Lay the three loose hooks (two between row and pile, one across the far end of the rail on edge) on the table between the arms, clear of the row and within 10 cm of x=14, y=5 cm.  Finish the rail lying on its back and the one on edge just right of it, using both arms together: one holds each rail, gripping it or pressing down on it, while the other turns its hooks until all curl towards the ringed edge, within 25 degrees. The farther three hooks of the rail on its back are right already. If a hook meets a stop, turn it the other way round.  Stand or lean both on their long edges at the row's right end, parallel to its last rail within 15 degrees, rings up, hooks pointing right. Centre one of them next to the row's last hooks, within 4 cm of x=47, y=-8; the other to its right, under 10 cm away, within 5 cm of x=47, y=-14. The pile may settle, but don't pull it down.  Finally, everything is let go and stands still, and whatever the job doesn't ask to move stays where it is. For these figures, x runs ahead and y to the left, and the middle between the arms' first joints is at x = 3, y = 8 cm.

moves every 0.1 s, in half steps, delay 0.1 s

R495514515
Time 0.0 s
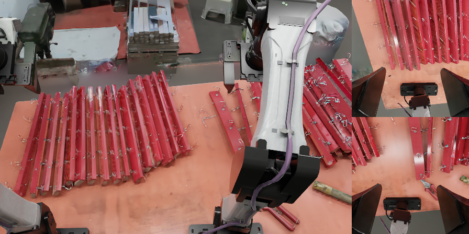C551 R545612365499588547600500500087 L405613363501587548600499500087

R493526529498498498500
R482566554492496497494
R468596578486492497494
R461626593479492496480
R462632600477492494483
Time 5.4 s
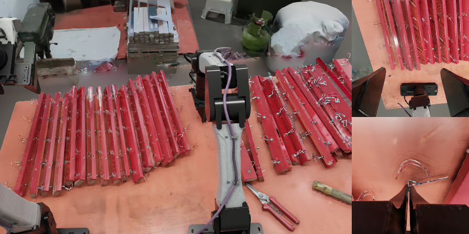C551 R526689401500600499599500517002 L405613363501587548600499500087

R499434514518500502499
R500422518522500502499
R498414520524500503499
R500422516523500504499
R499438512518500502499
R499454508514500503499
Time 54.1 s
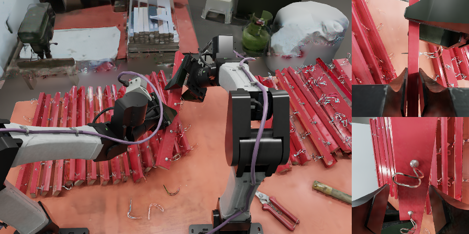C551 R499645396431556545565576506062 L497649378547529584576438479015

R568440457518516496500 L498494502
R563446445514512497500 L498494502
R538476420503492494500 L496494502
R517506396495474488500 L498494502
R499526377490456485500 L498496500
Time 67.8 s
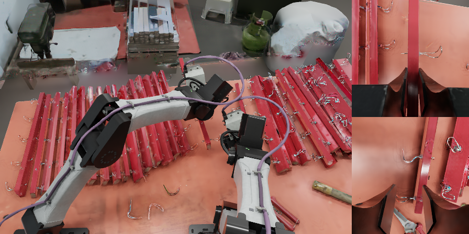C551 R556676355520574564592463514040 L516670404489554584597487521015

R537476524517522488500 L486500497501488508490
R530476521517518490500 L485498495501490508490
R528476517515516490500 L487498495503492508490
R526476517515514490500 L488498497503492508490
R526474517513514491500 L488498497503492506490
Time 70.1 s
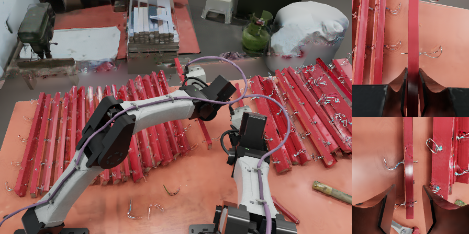C551 R561674357530569565591459502040 L514671403482553583596492526015

R513522509485506506500 L498546496495500507490
R515518510484506504500 L498544496495500507490
R515514512486506503500 L498538498496500504490
R515518512486506503500 L498536498496500504490
R515518510486506503500 L498530498496500504490
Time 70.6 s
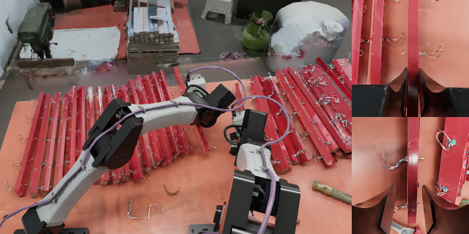C551 R563680357529579554593462504040 L513681403479555581597499526015

R513518509486506503500 L500526498
R511510511492504503500 L500518498
R509506511494504501500 L502510500498500500490
R507502509 L502504500
R505498510 L502504500
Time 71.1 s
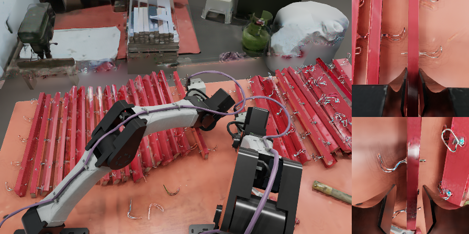C551 R564684357529583549593465505040 L513684402478556580597501526015

R505496510
R505496510
R505496508
hold
hold
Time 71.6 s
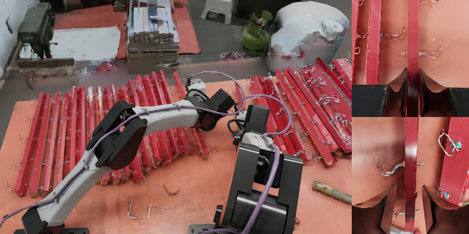C551 R565683359529582549593464504040 L513684402478556580597501526015

hold
hold
hold
R500502498500500500460 L500502500500500500514
R500502498500500500460 L500500500500500500513
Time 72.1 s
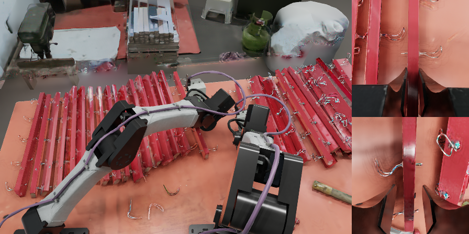C551 R565683359530582548593464504030 L513684402478556580597501526015

R500502498500500500480 L500500500500500500511
R498502498500500502486 L498502498
R498502498500500502486 L500498498
R498502498500500502486 L500492498500500500500
R494498497 L502472500504500496508
R490494497502498502490 L504454502505502493508
R479484496506496501490 L506430503507502489516
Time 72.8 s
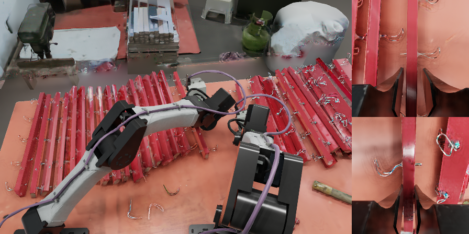C551 R565683359530582548593464503015 L514684403478556580596500526032

R471474493510496503490 L508404503510502485511
R463464494514494503490 L506384501506510483508
R459462496516492502490 L502366498500518484500
R455464495515486505490 L487374487489538493500
R453466491511482505490 L473396477478556504500
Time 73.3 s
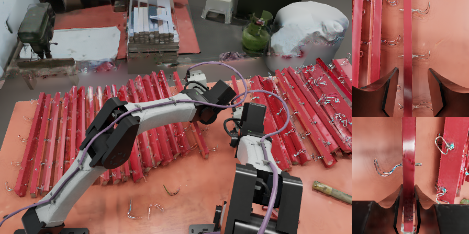C551 R560676359528578556593464504015 L515670402487556582598493520046

R447454495511468507490 L452418467472576517500
R442442504511454509490 L446426463470592521500
R435436515509436509490 L444424450476608523500
R431428529509424507490 L454418441484618518500
R427436536509412507490 L458416430495626513500
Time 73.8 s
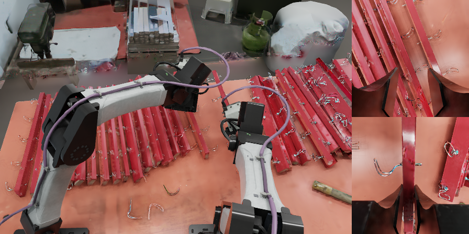C551 R552668358511578561591467525015 L501660394513573567596508473046

R421448532507406505490 L464416427505630506500
R420462526501402506490 L465420419518632500500
R418470523499400506490 L471420417528634495500
R416470521499398508490 L477422412539632490500
R416466519501398510490 L483420411548628483500
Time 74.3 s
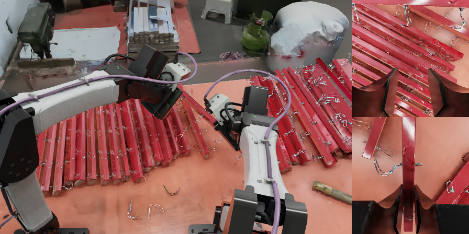C551 R542663363481580556571471565015 L490651381545576547561512422046

R413464517499398510490 L489430417550614481500
R413464513499398512490 L494436426550600479500
R414468509499404512490 L505446447544576479500
R416472503499410514490 L506458459536558482500
R430476499501430514490 L509466473527540485500
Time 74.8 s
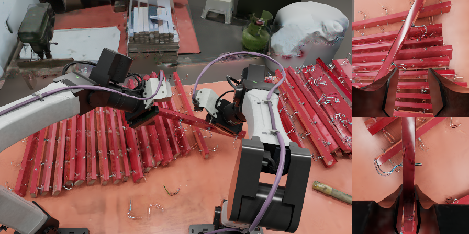C551 R533658370456583535527475593015 L485643368570565529513528405046

R441478496503446514490 L510470483521528486500
R455482489502464516490 L509472487515520486500
R460484484500476516490 L505474489513514487500
R462486484498482516490 L505474489511512487500
R464486486498486516490 L503476490511512487500
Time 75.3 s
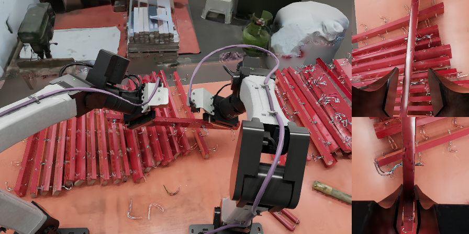C551 R529657372450583525503473596015 L485642367574563525504533406046

R465486488498488518490 L505476491509510489500
R467488487498490518490 L506482495507508491500
R468490487498492516490 L506492497504504496500
R475492491497494512490
R483494496499496508490
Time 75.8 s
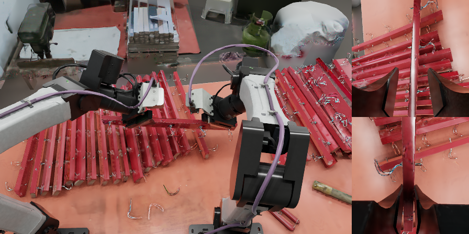C551 R525656370445581522500474597015 L486639366578557524501537407046

R492496499
hold
hold
hold
hold
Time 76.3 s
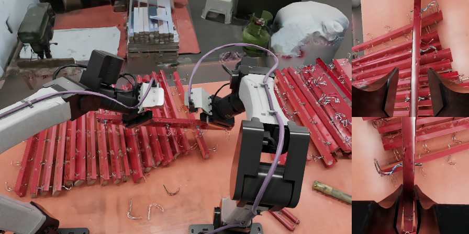C551 R524655370443579522500474596015 L486639366578557524501537407046

hold
L500512502496500500500
L503522506
L507542509490500505500
L512560515485500508500
L514570519483500510500
L514570519481500510500
L512550517487500507500
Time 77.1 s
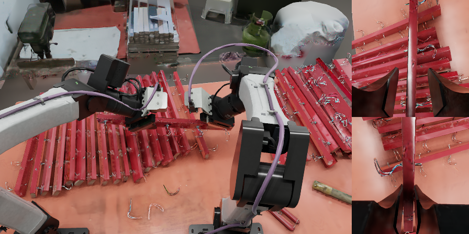C551 R524655370443579522500474596015 L487648367576562519499530405046

L512532515490500505500
L509516513
L509506513
L509502513
L509502513
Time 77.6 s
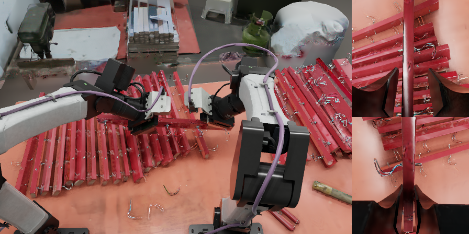C551 R524655370443579522500474596015 L487652367574565517499527404046

L509502513
L509502513
L509500509
L505498506
L502496502
hold
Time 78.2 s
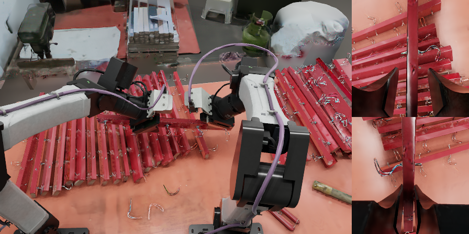C551 R524655370443579522500474596015 L488652369574565517499527404046

hold
hold
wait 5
L500500498500500498460
L500500498500500498460
L500502498500500498472
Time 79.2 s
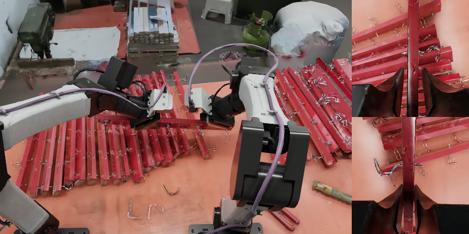C551 R524655370443579522500474596015 L489652369575564517499527404022

L500502500500500498487
L500502500500502500486
L500502500500500500486
R500500500500500502528
R500500500500500500528
R502492498504502500526
R504484496508502499500
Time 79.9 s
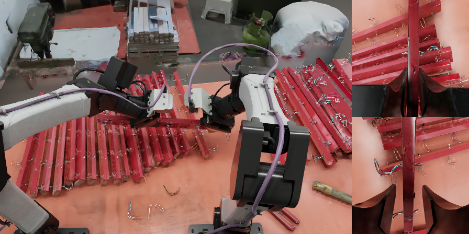C551 R524655370443579522500474596043 L489652369575564517499527404015

R511462489518506498505
R516440480526508497500
R515430468530510497500 L505494508501494492490
R510434459524510499500 L510488517501488486490
R494456446511508505505 L515482527493470473490
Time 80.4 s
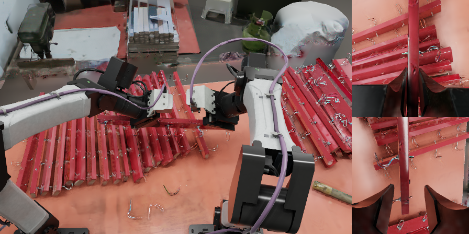C551 R526643368446576537502457590048 L489653369575563518501526403015

R483470437499508510505 L520472536488454459490
R468484425488508515506 L520466540481442452490
R459492418480506520500 L521454544480432446490
R453496412474506523505 L521440550480426442490
R446498411472504525500 L520434554482422442490
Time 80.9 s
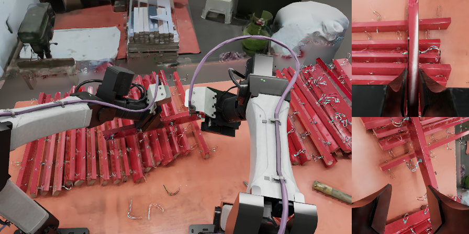C551 R523637359443572540509457590056 L491656373579552532535505406015

R443498414470504525500 L520426554482420440490
R443498417472504525500 L520424554484418439490
R441510436469504527505 L519428550483418437490
R441522454465504530505 L517432550481418438490
R441536476461506528505 L514434553481416438490
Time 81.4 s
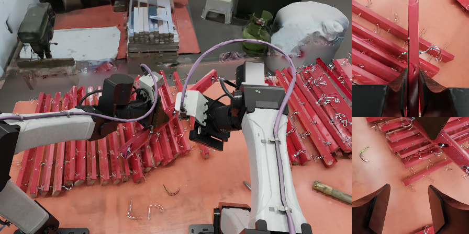C551 R512636348433567531515472595063 L494654378572540557569474432015

R441544492463506526500 L510440553480416440490
R448540505474506521500 L507450552480420444490
R457536511485506514500 L505462548480426448490
R463530512493506509500 L504460542487440457490
R463524512499504506500 L506450540496452464490
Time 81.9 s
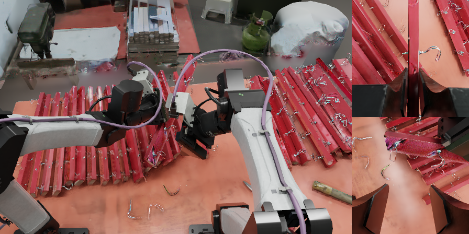C551 R504643346427565520518491598064 L497653382556537574579448467015

R473522507498504504476 L506440536505466471490
R480520504498504502476 L506438534510474479490
R490514505500504500485 L507442529512480483490
R496510504 L507444525515484486490
R500508504 L508446523515486488490
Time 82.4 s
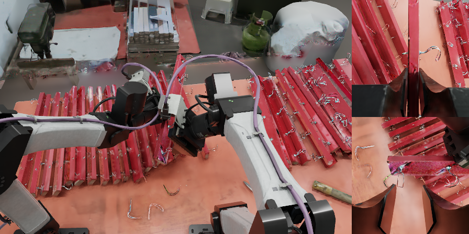C551 R498646347424563518519494598041 L496653384548537579578440480015

R502510502 L508446523515488488490
R502510500 L508450521513490489490
R504508500 L502464518511492493490
R504504502 L497482510506494495490
L498494502
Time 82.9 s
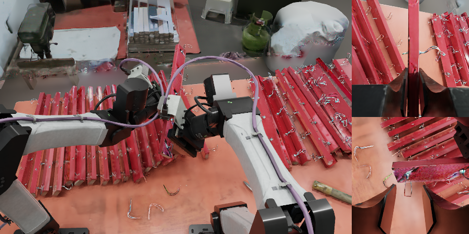C551 R498647347425563518519495598041 L498646387546530583576438480015

hold
hold
hold
hold
hold
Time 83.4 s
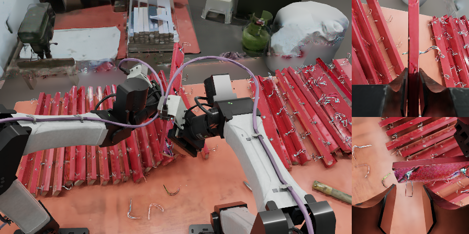C551 R499647347425564519520493598041 L497646387545529584576438481015

R500500500496502500468
R500500502492504501468
R500500502492504501482
R500500502492502501500
R500500502482512504500
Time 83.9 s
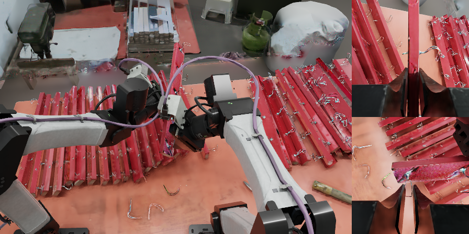C551 R499647347425564520521494598012 L497646387545529584576438481015

R500500502471522507500
R502500504441546514500
R502500504416566521500
R504498504394584527500 L500496500
R504498504385594530500 L502496500
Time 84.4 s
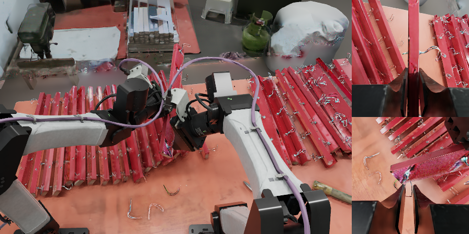C551 R499648348425563519544527585012 L497647387544530584577439481015

R506498501378600529500 L502496500
R506498501374602529500 L502496500
R504498500372604529500 L500496500
R504498498373604531500 L502496500
R504500496373604531500
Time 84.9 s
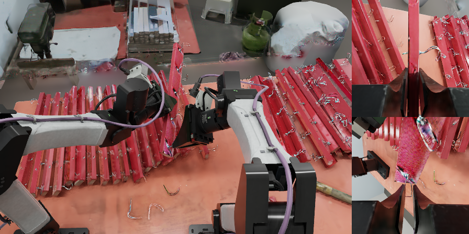C551 R500649348426564519567572517012 L497646387545529585576438481015

R499502494371604536500
R499504492369604536500
R497502492369604538500
R497500490373602535500
R499498492377600533500
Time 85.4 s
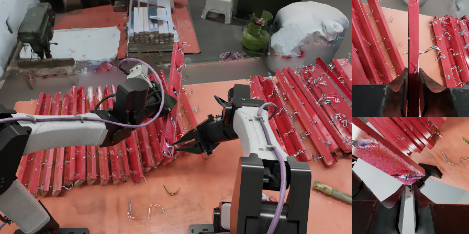C551 R501650347426564519528556422012 L497646387545529584576438481015

R500496496400582527500
R500496498420564522500
R500496500447542516529
R500496500465526512529
R500496500479514506519
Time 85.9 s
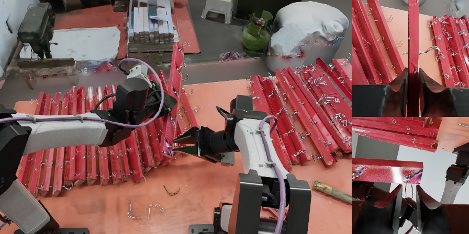C551 R500650346426564520491520402040 L497646387546529584575437481015

R502498496486508505500
R513488487488502503500
R524476479490498503500
R532466481518476496524
R533456488547454489524 L498500498
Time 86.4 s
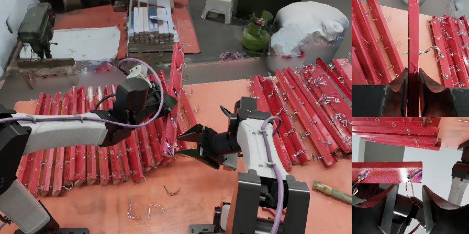C551 R503649346427565520487516402045 L497646387546529584575436482015

R520462502575430482514 L495500494
R509472509590416478500 L495502488
R502478518598410476500 L494504481
R499480524602406475500 L491506473
R497480530606404475500 L489508471
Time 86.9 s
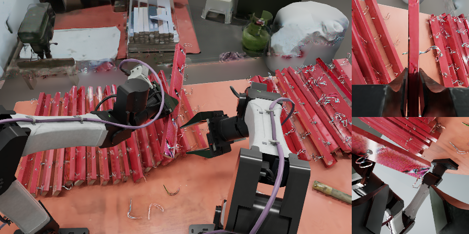C551 R507645349427565521528556422064 L499646385547529583575436480015

R500480538608404475500 L485510473
R502482540610406474500 L484510478502496504490
R502484542610406474500 L482512478500494504490
R504488538612406474500 L482510484500494504490
R504490534612406472500 L483508488500494504490
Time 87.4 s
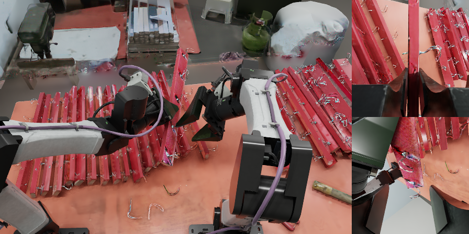C551 R507642355426565520565576495064 L499646380549529582574437478015

R497498528606410473500 L483510494500494504490
R491504529602416475500 L484512498500494504490
R477512531579438482500 L484514498500494504490
R469518529557460488500 L484512500500494504490
R470522519531478493476 L484512500500494504490
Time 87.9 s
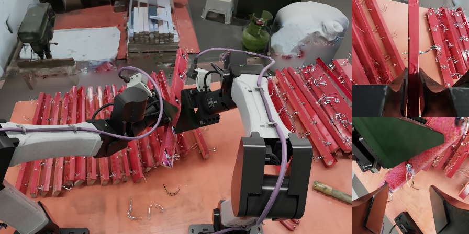C551 R504643358425563519559552562064 L498646378549529583575437478015

R477522512518488496476 L488508499
R489510513512494497486 L492502501
R495504511508498497500 L496500500
R497498508506498499500
R499498506
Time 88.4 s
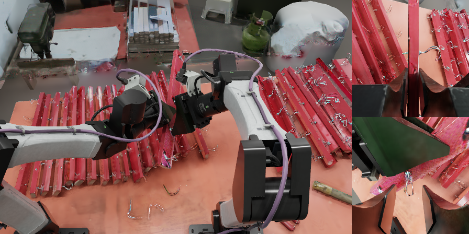C551 R501646359425564519556545570040 L497647378546529584576438480015

R498498504
R498498504
R498498502
R498500502
hold
hold
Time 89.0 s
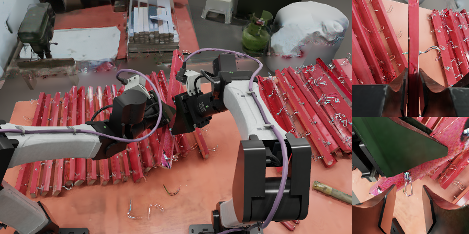C551 R501646360425563519556544570040 L497647378546529584576438480015

hold
hold
R500500500504498500469
R500500502504498500469
R500500500504498500481
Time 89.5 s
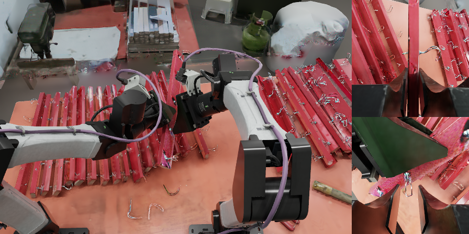C551 R501646360425563519555544571019 L496647378546529584576438480015

hold
R500500498492508503500
R500500498481516506500
R500500498451540513500
R500498498426562520500
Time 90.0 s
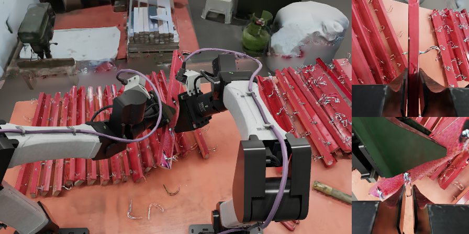C551 R501646360425564520557545568010 L496647378546529584576438480015

R500500496402578528500
R498500496389588534500
R496500496383594536500
R496500496379596537500
R496498498377598537500
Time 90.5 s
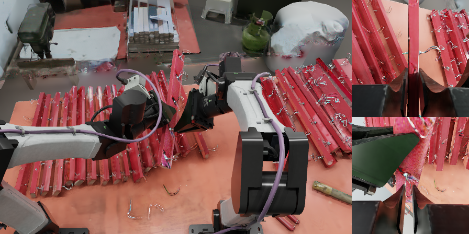C551 R501647359426564521565576498010 L497647378546529584576438479015

R494498499377598537500
R494498501375598539500
R494496501377598539500
R496494502381598537500
R498492504385596534500 L502496502
